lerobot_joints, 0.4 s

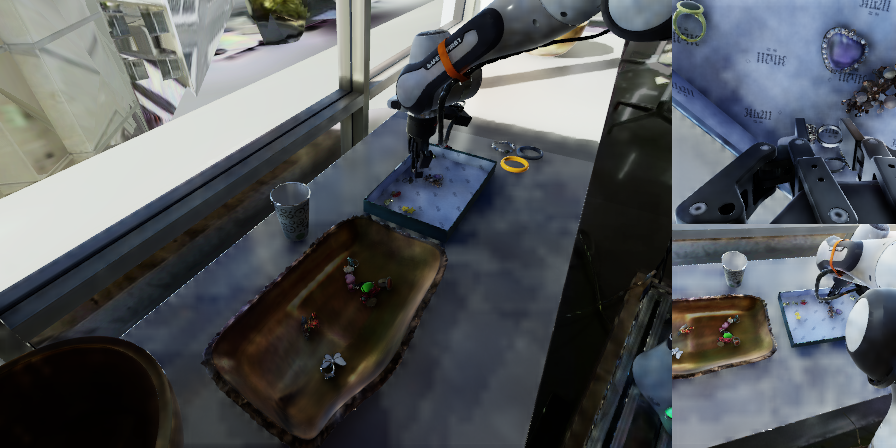R joints -8 35 -9 -98 6 133 -72, 642 -179 25, -2 0 -100, -79 62 2, 29. Camera 203 568 574, 54 -53 -66, -72 -69 -4
{"j1.pos": -8.0, "j2.pos": 34.9, "j3.pos": -8.6, "j4.pos": -98.4, "j5.pos": 6.2, "j6.pos": 133.1, "j7.pos": -71.6, "grip.pos": 33}

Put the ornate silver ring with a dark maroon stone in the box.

{"j1.pos": -8.1, "j2.pos": 35.8, "j3.pos": -8.5, "j4.pos": -98.3, "j5.pos": 6.5, "j6.pos": 135.2, "j7.pos": -71.8, "grip.pos": 0}
